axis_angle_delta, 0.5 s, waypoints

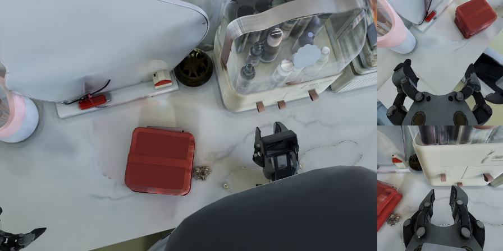R 320 -173 88, 94 -1 -34, -1 -100 0, 36. L 278 370 153, 51 -57 -64, -74 -67 0, 119. Camera 190 41 1022, 19 -5 -98, -25 -97 0

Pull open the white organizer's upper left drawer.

right position: 1.2 -0.3 -0.3; rotation: -0.16 0.03 -0.99 0.7; gripper: 3.6
left position: 0.0 0.0 0.0; rotation: 0.63 0.19 -0.75 0.1; gripper: 12.0
